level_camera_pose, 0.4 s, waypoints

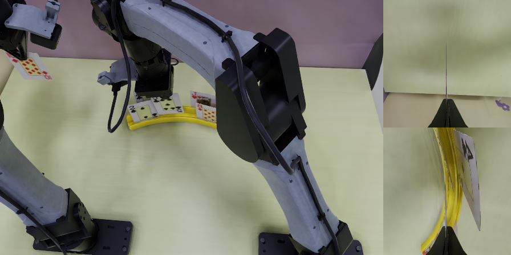R -80 489 337, 11 99 1, 1 -1 100, 1. L -350 387 372, -12 99 0, 0 0 -100, 1. Camera 611, -4 89 46, 100 4 0
R480622334511599501501499600001 L412597343488599500500500400001

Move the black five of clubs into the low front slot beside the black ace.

R480624335513599500501500600000 L412597343488599500500500400000
